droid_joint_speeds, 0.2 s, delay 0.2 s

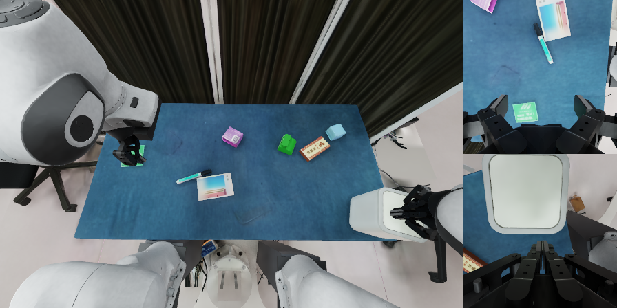R joints -20 -49 -21 -165 -16 115 29, 217 -431 241, -2 3 -100, -98 18 2, 1. L joints 0 -41 -1 -154 1 113 44, 329 255 304, 0 2 -100, -100 -2 0, 85. Camera 149 10 750, 36 3 -93, 9 -100 0

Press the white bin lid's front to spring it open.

[-0.14, 0.06, -0.15, 0.00, -0.10, 0.08, -0.13, 1.00, 0.00, 0.00, 0.00, 0.00, 0.00, 0.00, 0.00, 0.00]
